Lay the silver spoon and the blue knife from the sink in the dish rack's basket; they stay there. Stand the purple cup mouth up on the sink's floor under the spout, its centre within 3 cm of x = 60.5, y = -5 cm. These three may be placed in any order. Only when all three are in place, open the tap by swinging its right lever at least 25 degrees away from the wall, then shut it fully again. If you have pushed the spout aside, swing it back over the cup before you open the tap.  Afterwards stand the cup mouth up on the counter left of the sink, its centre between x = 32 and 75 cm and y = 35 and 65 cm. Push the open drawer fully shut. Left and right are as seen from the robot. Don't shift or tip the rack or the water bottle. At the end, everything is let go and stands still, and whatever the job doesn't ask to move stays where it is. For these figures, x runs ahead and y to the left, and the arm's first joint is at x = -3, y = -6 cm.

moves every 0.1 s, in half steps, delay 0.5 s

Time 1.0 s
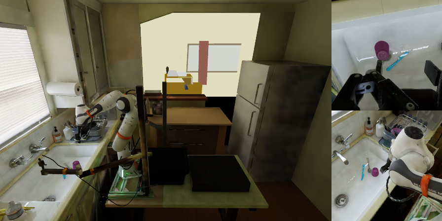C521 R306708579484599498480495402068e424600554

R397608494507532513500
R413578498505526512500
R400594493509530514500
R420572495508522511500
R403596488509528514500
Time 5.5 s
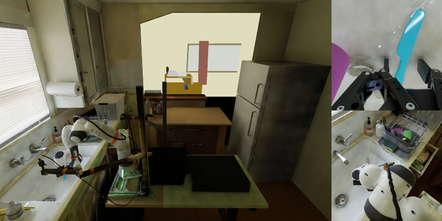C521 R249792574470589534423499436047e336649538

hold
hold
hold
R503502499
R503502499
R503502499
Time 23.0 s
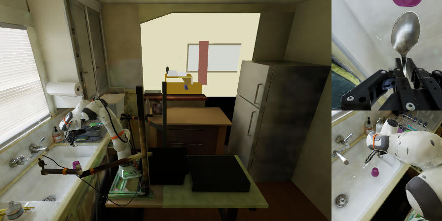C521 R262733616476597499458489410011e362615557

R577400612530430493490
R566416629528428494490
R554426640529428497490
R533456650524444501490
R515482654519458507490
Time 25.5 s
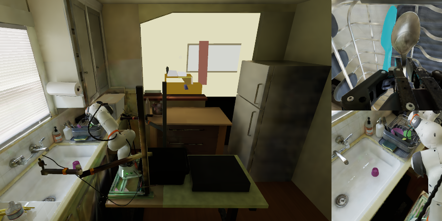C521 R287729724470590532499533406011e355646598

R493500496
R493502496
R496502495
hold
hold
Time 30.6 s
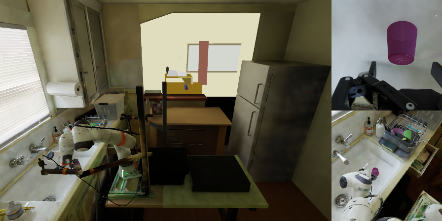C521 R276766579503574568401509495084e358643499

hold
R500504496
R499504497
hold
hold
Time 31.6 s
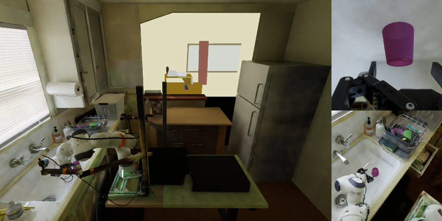C521 R274768578507566574401499510084e358655492

R495548540496496500500
R493542530495494502500
R493536523495494502500
R493532519495494502500
R493528514496496500500
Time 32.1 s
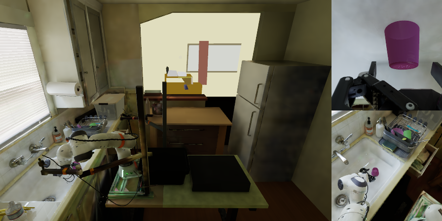C521 R276772584509565575401500512084e355658493

R494526512496496500500
R492524512496496500500
R493524510495494502500
R493524510495494502500
R494522508495494502500
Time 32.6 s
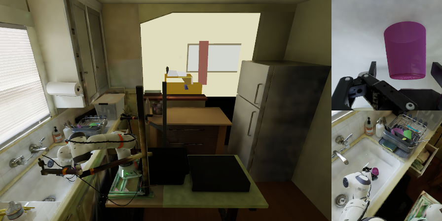C521 R276778591509566575401500512084e351663496

R495518504495496502500
R493514501496496500500
R493512496496496500500
R493510496496496500500
R496510495496496500500
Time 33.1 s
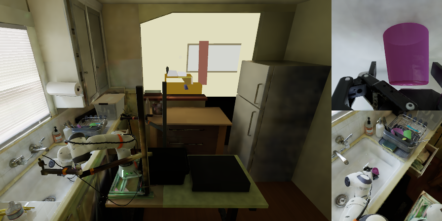C521 R276781593509566575401500512084e350665497

R497510496496496500500
R496508498
R496506498
hold
hold
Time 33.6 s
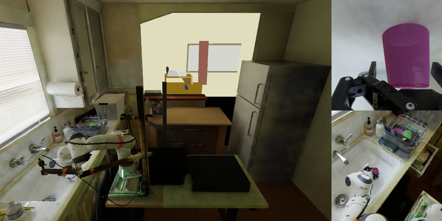C521 R276782594509565575401500511084e349666497

hold
R502498496
R502498496
R502498496
R502498496
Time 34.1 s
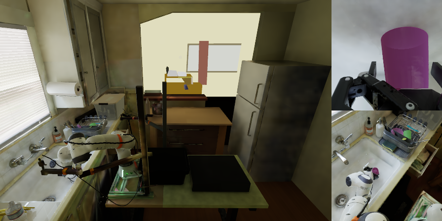C521 R275783594508566574400500510084e348666498

R502498496
R502498496
R503498499
hold
R504498500
R504498500
R504498500
R504498500500500500460
R504500502500500500460
R504500502500500500460
R502500501500500500460
R500500500500500500460
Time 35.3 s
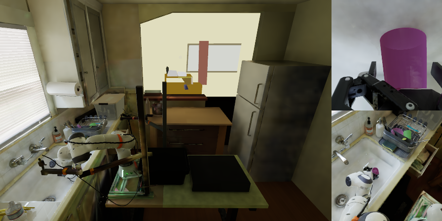C521 R275783594507567574400500510084e348665498

R498500499500500500460
R498500499500500500460
hold
hold
hold
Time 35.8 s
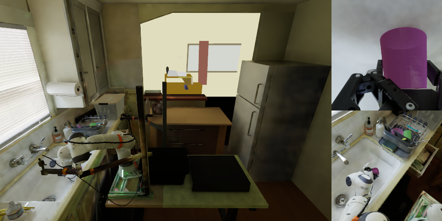C521 R276783594508567574400500510066e348665498

hold
R498494499
R499488497499500502490
R500480487487498503490
R501472476478498504490
R505470455459498506490
R508470437442498508490
R512476421426498509490
R512476412416498511490
R511478409411498511490
R511476409411498511490
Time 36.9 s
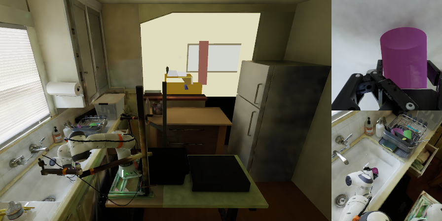C521 R275781592506571571400500508066e349660501

R511480413411498511490
R513488417415496508490
R516498421418496507490
R523512420419494504490
R525524416418494498490
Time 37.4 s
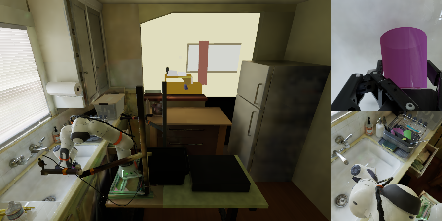C521 R275780579502592538400499507066e348638518

R522532414416494497490
R513540419417496495490
R507552425420498495490
R503568437430500491490
R501578446440500489490
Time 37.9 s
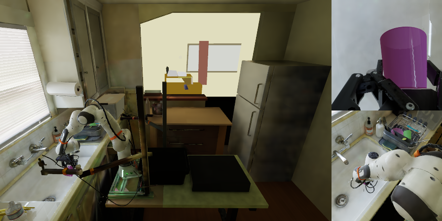C521 R275775562494598479400495505066e351624554

R499580459458502490490
R498576465471502492490
R499564472482504491490
R503552477487504491490
R506540480489504490490
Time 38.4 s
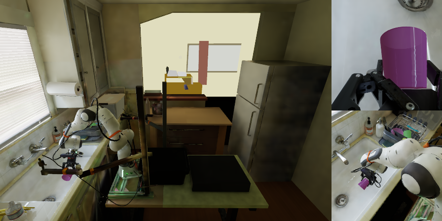C521 R278776551496577437400496502066e349630571

R508534484491504491490
R512532486491504491519
R514532485491504491519
R514534485491504491519
R514534485491504491512
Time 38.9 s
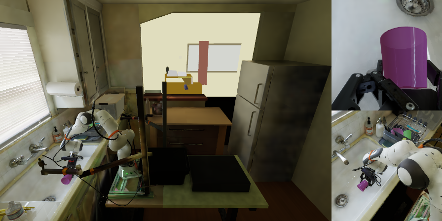C521 R277783548497569428400496501066e345640577

R513532489493504492500
R509524496495504493500
R504512500
hold
R498494504
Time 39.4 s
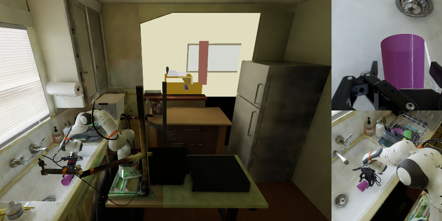C521 R276784547497568427400497501083e344641577

R499492502
R500494500
R503494499
R505496498
R505496498
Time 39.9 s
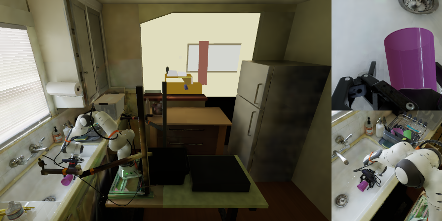C521 R278788546498566425400500503085e342645578

R505496498
R505496498
R505496498
R505496498
R505498498
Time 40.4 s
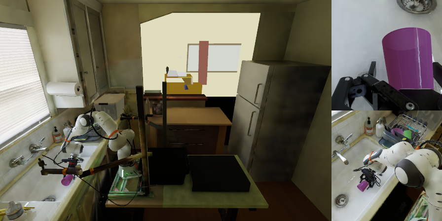C521 R277788546498566425400500503085e342645578

R504498500
hold
hold
hold
hold
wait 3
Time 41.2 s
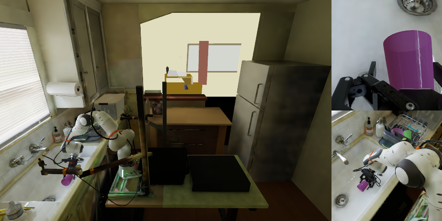C521 R278787545498566425400500503085e343644578

R498498504
R497494510
R497482519504500500500
R498472526508500502500
R499458524522500505500
R502450519537500508500
R504444506556502513500
R508440493569502515500
R513436484579504516500
R515436480583504518500
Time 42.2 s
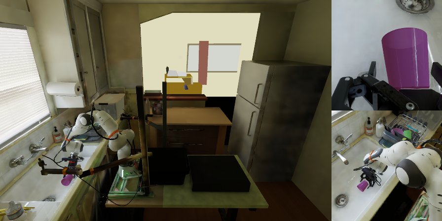C521 R277785548497567426400500504085e344641576

R517446480584504512500
R519460485580502507500
R514474491558502505500
R509492491551502501500
R504500502541502499500
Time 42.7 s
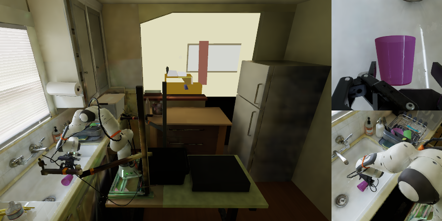C521 R274777549489589456401489505085e350627562

R498510504548502493500
R491512500543500495500
R489524490556500488500
R485530486568500486500
R476532485574500484500
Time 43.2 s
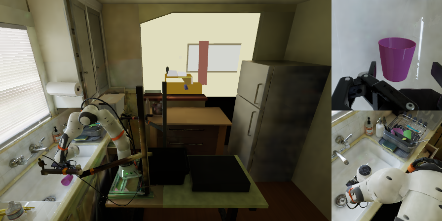C521 R277770545486599497401486501085e358619536

R465532484577498486500
R462530494564498490500
R461526507553496493500
R462522517536496496500
R468514519522494496500
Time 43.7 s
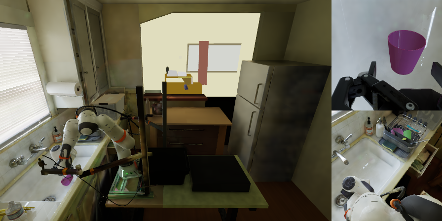C521 R281769543493597522400492501085e363622516

R471510517513494497500
R477506510508496497500
R482506504506496496500
R484508501506494496500
R486510502505496496500
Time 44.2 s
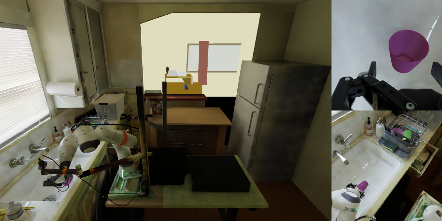C521 R280773538500585553400499502085e368639492

R490512502
R495510502
R497508501
R501504498
R504500497
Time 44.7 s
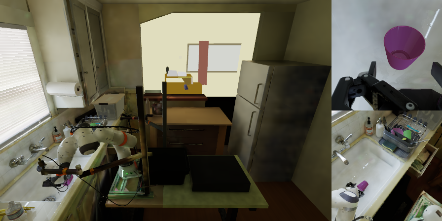C521 R278772540499582557400499500085e368642491

R505498496
R505498496
R504498497
R504496497
R504496497
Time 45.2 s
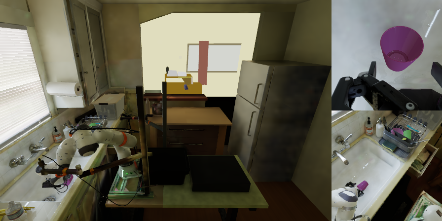C521 R276774541500582558400500500085e366644491

R504496497
R504496497
R504496497
R504512505
R503528513
R504542522
R501550530
R494552533
R490550533502496505500
R488544528502496505500
R488540523502496505500
R489536521
R490534520
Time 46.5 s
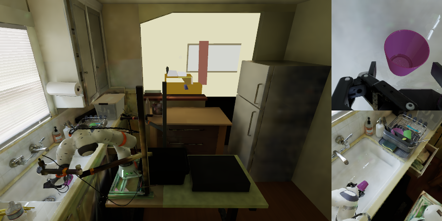C521 R278778542502582557400502501085e364645492

R490532520
R487532520
R489528517
R488524514
R488522510
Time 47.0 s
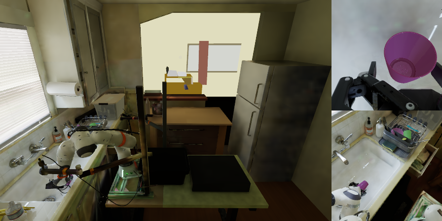C521 R278783545502582557400502500085e362648492

R487520507
R487518507
R489518508
R492512507
R494508504
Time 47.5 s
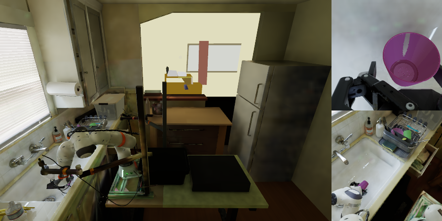C521 R278785547501582557400502500085e360650492

R496502500
R497498496
R499496497
R501496498
R504496500
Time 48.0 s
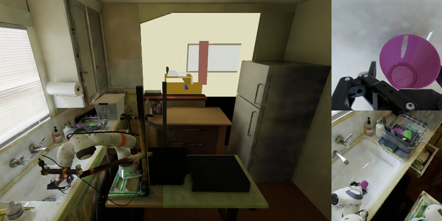C521 R277787548500582557400500499085e360652492

R504496500
R504496500
R504496500
R504496500
R504496500
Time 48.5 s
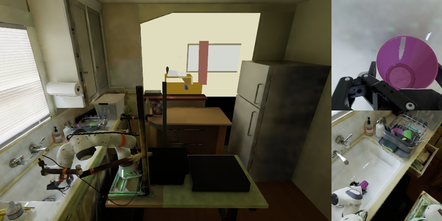C521 R276787548499582557400500499085e360653491

R504496500500500500460
R504496500500500500460
R504496500500500500460
R504496500500500500460
R504498500500500500460
R503498499500500500460
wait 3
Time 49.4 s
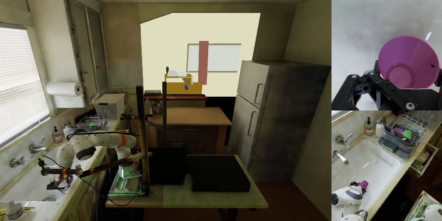C521 R276787548499582557400500499073e360653491

hold
R500492500
R500486500
R500476500491500500490
R501466498481502502490
R502460496461502505490
R502458496444504507490
R504460493428504508490
R503460490417506509490
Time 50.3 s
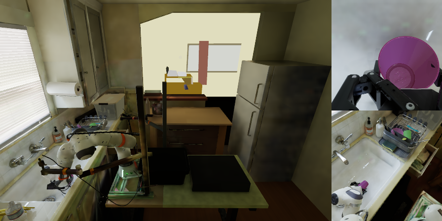C521 R277786548499582557400500499073e360651492

R496460487411504511490
R489460487415504512490
R486464493437502513490
R480476494439502514490
R479492485435500514490
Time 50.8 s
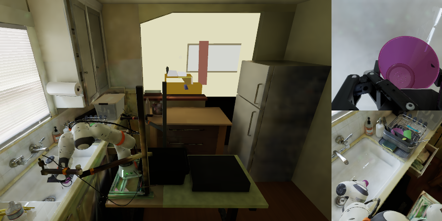C521 R277782548497592540400497499073e357640502

R473508479425500511490
R460512486418500510490
R429516493417504504490
R405526492418506498490
R388540485429506490490
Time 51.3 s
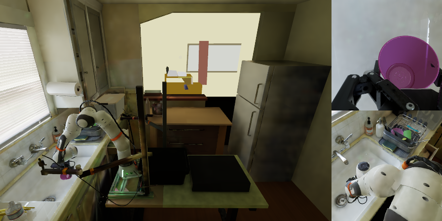C521 R275776547492599492400492504073e352624540

R380554483440506485490
R397564481456504484490
R419570483470504484490
R449566490480504485490
R471556496489504487490
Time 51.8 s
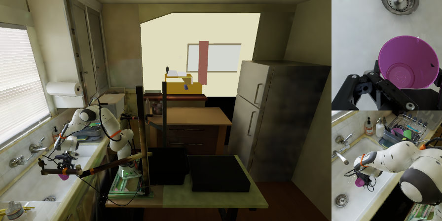C521 R269773545488582443401490508073e349629566

R485542499493504487490
R494532499495504488490
R498526499496504487514
R501524498496504487512
R503524499496504487512
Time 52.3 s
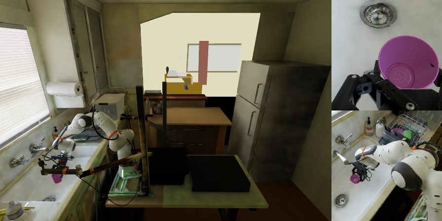C521 R254778543489567427401495510073e341645574

R503526499497502487506
R503526499497502489500
R502520501496502494500
R499512502
hold
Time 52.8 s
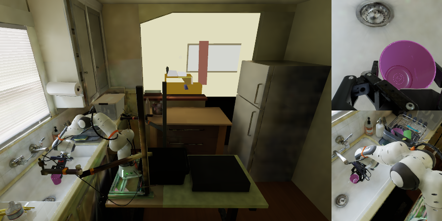C521 R252779543489566426401495510082e339649574

R499496502
R500492500
R501492498
R503494499
R504496500
